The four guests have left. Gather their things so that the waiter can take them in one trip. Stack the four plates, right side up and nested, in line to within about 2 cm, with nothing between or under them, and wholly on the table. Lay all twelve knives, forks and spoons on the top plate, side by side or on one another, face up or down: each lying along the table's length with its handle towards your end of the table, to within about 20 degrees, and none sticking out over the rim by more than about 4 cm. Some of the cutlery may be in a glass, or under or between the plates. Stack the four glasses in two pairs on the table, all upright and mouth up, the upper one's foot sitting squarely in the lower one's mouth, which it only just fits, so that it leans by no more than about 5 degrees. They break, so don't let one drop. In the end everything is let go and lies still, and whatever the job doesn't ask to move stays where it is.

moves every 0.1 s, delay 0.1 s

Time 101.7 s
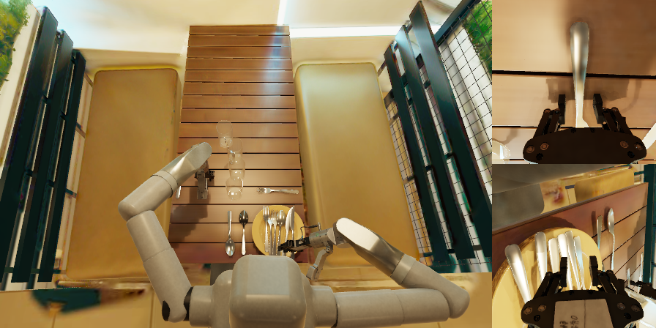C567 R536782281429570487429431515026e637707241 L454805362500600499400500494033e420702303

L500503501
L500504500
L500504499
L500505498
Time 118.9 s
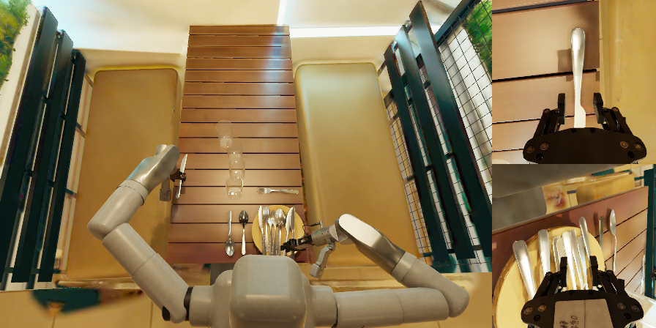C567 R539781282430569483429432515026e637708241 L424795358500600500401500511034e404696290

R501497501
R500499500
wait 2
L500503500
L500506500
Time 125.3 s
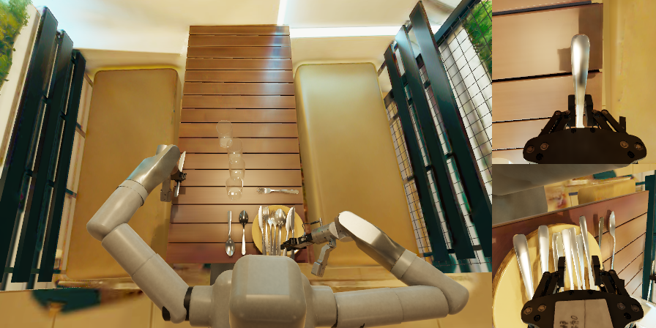C567 R539781285434572479426433505038e636707248 L427792356501600500400501510011e403694289

R500504527507483494500 L522481481
R500504527507484494500 L522482480501500501490
R500504528507484494500 L522482480
R500504528506484494500 L522482479e492496489
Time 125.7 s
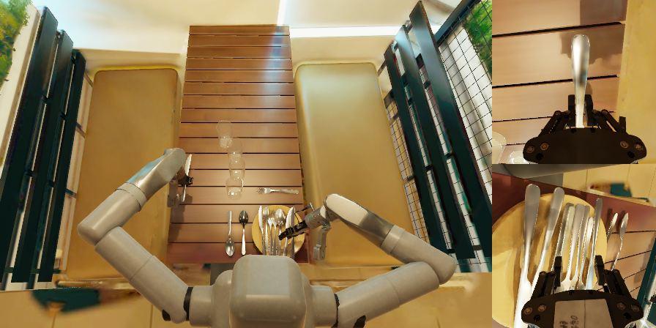C567 R540783296447580472422441479039e630705265 L436785347500600500400500509011e402688285

R499503527506484494500 L522482480500500500490e491500490
R499504526507484494500 L526483481
R498504526506484494500e476487533 L525482481
R498504526506484494500e469470535 L523482480501500500490
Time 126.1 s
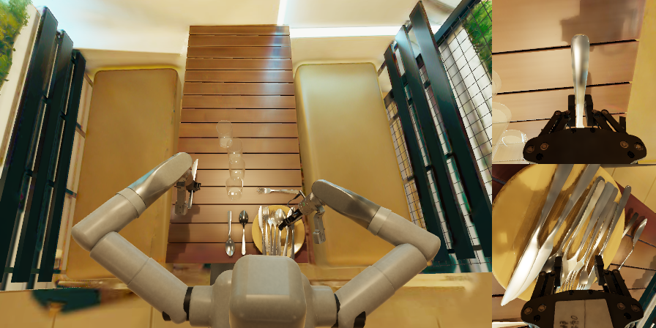C567 R540784306461587469425451456039e621701279 L446778339500600500400500508011e400685282

R501504527507484493500 L522483479e498493494
R502504527507484493500 L523483479e500493496
R501504526506484493500 L525482480500500499490
R501504526506485493500e468484521 L524483481
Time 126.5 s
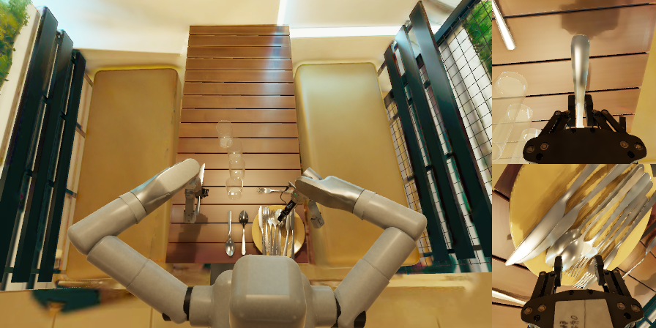C567 R540786317477593470435463434039e609693290 L455772330501600499400501507011e400681280

R500504526506485494500 L524484481501500500490
R500504527506484494500 L525486479
R499504526506484494500e463481514 L526487479
R499504525507484494500e461478512 L526488479501500501490e515478501
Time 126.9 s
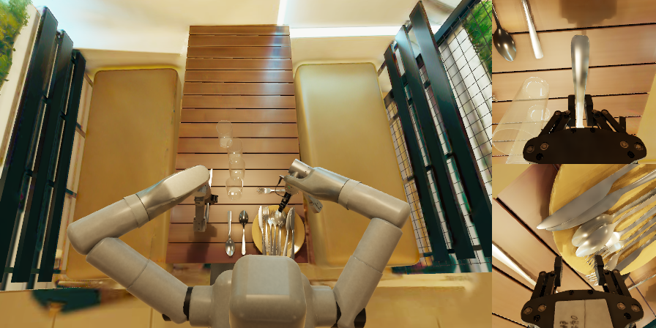C567 R540788327491596475450474417039e597688297 L465766322501600500400501506011e403675279

R503503528508484492500 L526489479e518476501
R502504527507484493494 L525492479
R500504526506484494493 L526493479
R501504526506484494500 L528494478
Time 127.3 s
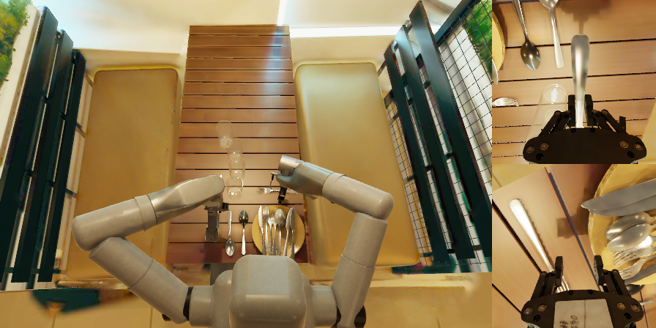C567 R541789339505599485470487405034e583683300 L475763313500600500400500505011e410668281

R501505526507484493500 L528495478501500500490e524479502
R501511520506484493500 L528498478e528477502
R501516514506484494500e495515506 L526499480
R501512505503491496500e506517505 L527502480
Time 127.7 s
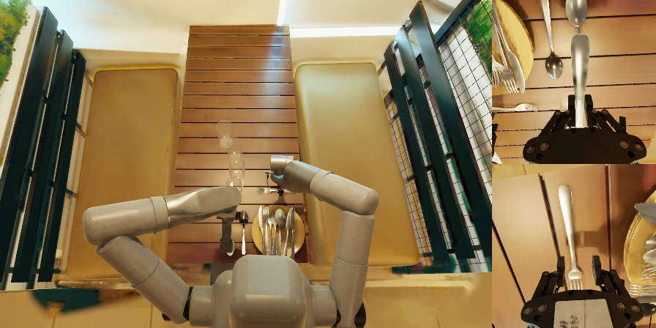C567 R542792349518598500494501400033e576683302 L487761304500600500400500503011e419661283

R496507495 L529504481500500500490
R497502497 L530508482e535489509
R500501498 L530510483e537490509
R500501499e507507501 L528513487
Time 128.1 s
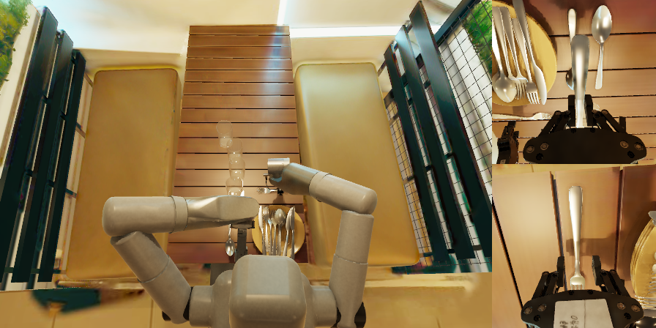C567 R542794348518598499495500400033e578687303 L499764297500600500400500502011e432658287

Re507508501 L529516488
R498503497 L528520489500500500490
R499502499 L528522491
L526523492
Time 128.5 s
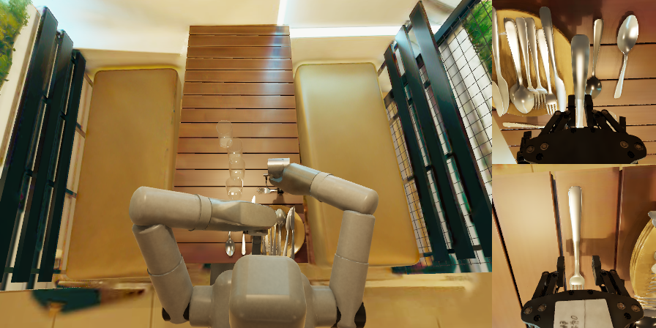C567 R542794348518598499495500400033e579688303 L510772294500600501400500502011e446660293

L525524493499500500490
L524526494e527526520
L524527494500499500490e525531521
L520529493
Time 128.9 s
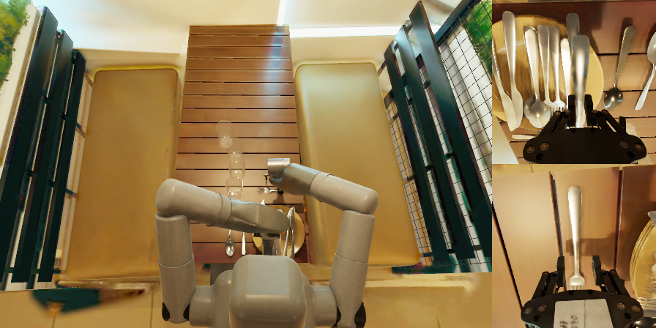C567 R542794348518598499495500400033e579689303 L520782293500600501400500500011e457667299

L515530494
L506526497e509529514
L501522498e500530514
L501512496498499500514
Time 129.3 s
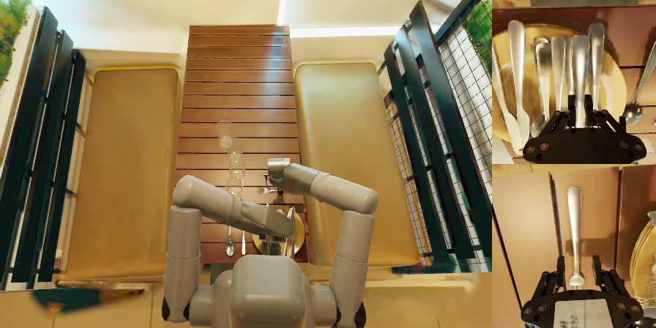C567 R542794348518598499495500400033e579689303 L524792292500600501400500501011e462677304

L501503497499500500509
L500499500500500500506e493512506
Le490516507
L502491497
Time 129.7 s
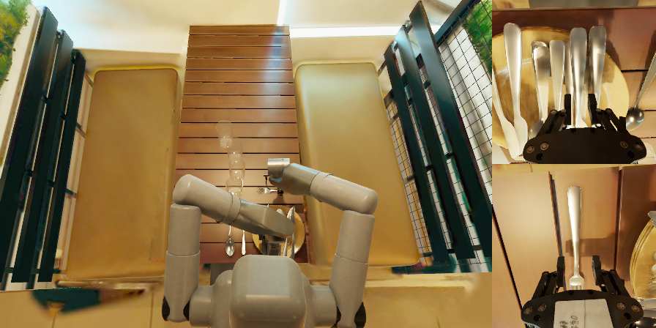C567 R542794348518598499495500400033e579689303 L524793292499600501400499501020e460681306

L502483497
L501486499
L501488500
L500488499e493499500
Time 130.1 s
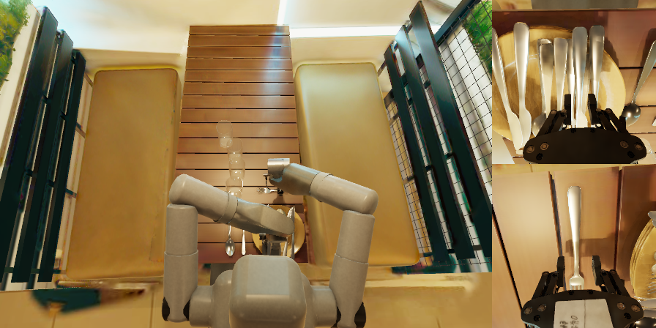C567 R542794348518598499495500400033e579689303 L524788291499600500400499501020e458681306

L501488500e493499500
L501490499
L501492499
L501492499
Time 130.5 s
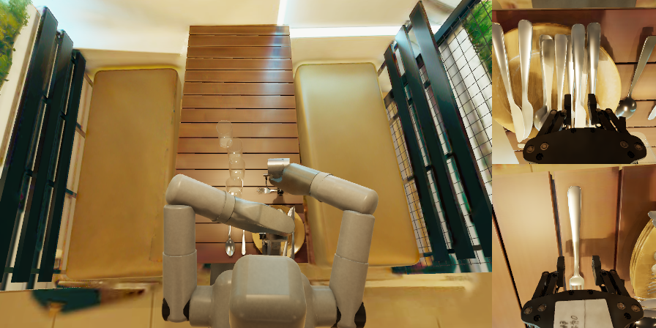C567 R542794348518598499495500400033e579689303 L524784291500600501400500501020e456680306

L500492499
L500492500
L500494500
L500497499
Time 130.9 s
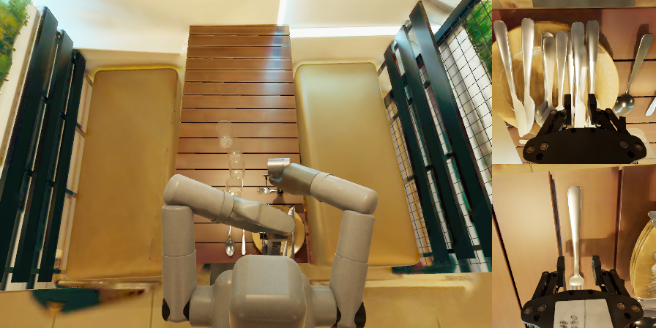C567 R542794348518598499495500400033e579689303 L524781292500600501400500501020e455679306

hold
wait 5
R502510500
R503520501
R504523500499499500500
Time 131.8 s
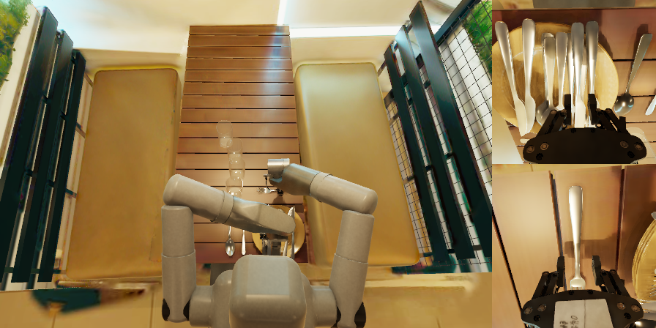C567 R542798348517598499495500400033e579691304 L524781291500600500400500501020e455679305

R504522500
R503516500
R502512499
R502506500501500500486
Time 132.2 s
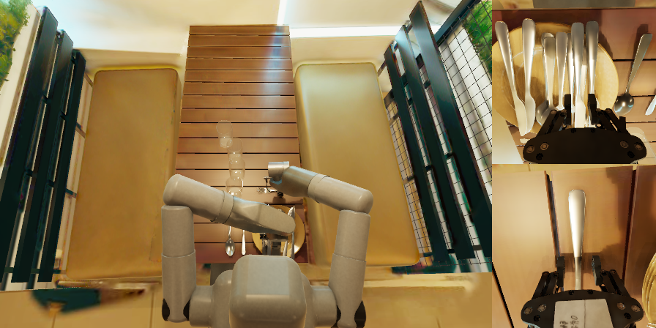C567 R543805348517598499496499400033e579695305 L524781291500600501400500501020e455679305

R502503500501500500486
R502502499500500500483
R501502499499500500489
R501502500500500500484
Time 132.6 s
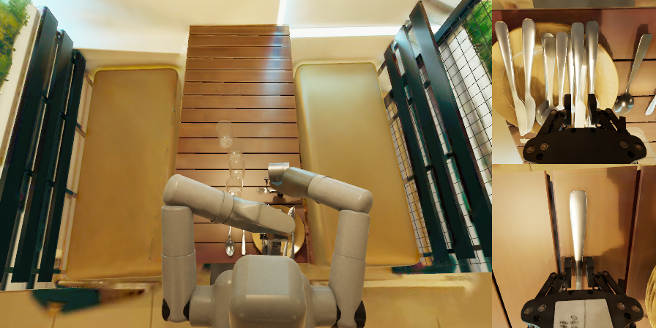C567 R543806348517599499496500400012e579696305 L524781291500600501400500501020e455679305

R502502501500500500489
R502492500500500500492
R501483499500501500492
R502472501500501500492
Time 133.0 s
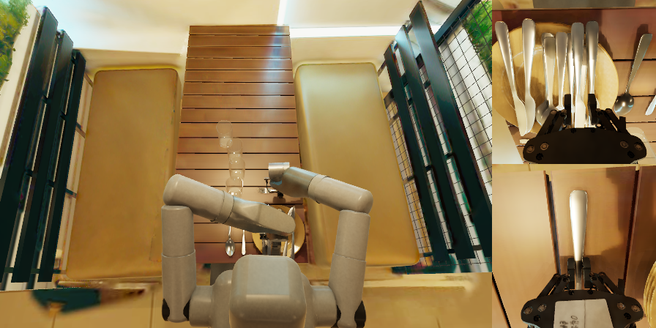C567 R543803348517598499496499400009e579694304 L524781291500600501400500501020e455679305

R501468501
R501479502
R501492501
hold
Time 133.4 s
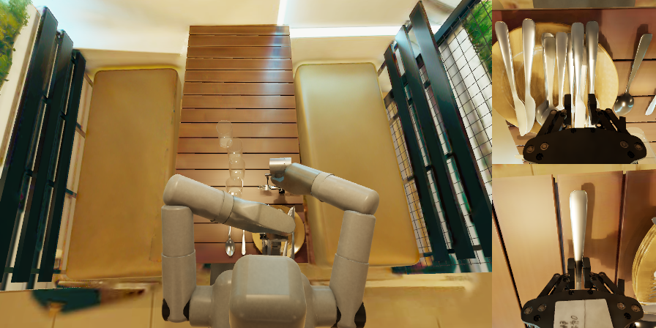C567 R543795348517599499496499400009e580689303 L524781291500600501400500501020e455679305

hold
hold
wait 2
R500492495500507500492 L489503504498500500512
R501483489500513500492 L477506509497499500512
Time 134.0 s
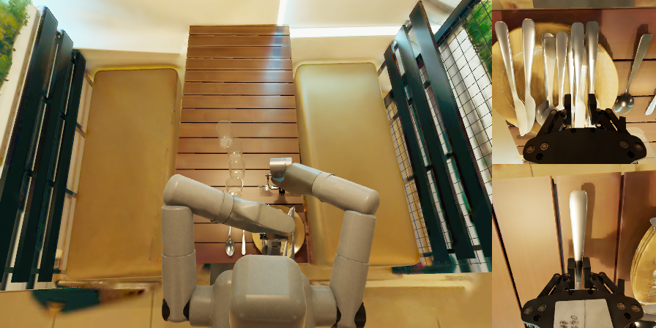C567 R544794347517598497491499400009e581688303 L523781292500600500400500501024e452679305

R499478487501516500492 L470509512497498500508
R499479486501518500492 L469510510496498500500
R498481484501517501492 L468510510496498500500e474495494
R499482482500517501492e497470490 L468509510496498500500e476494493
